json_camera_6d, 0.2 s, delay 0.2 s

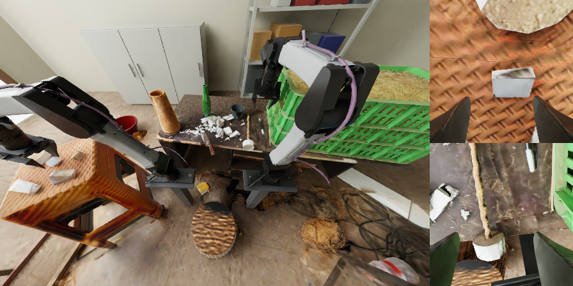R 233 -188 594, 16 29 95, 95 21 -22, 63. L -658 67 470, -40 60 69, 8 -73 68, 52. Camera 547, -3 -65 -76
{"right": {"position": [0.233, -0.188, 0.594], "rotation": [0.260, -0.935, 0.240, 0.953, 0.208, -0.221], "gripper": 0.063}, "left": {"position": [-0.658, 0.067, 0.470], "rotation": [-0.913, -0.331, -0.241, 0.085, -0.729, 0.680], "gripper": 0.052}}

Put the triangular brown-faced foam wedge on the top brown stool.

{"right": {"position": [0.233, -0.188, 0.594], "rotation": [0.260, -0.935, 0.241, 0.953, 0.208, -0.221], "gripper": 0.063}, "left": {"position": [-0.650, 0.012, 0.431], "rotation": [-0.895, -0.375, -0.243, 0.115, -0.719, 0.686], "gripper": 0.053}}
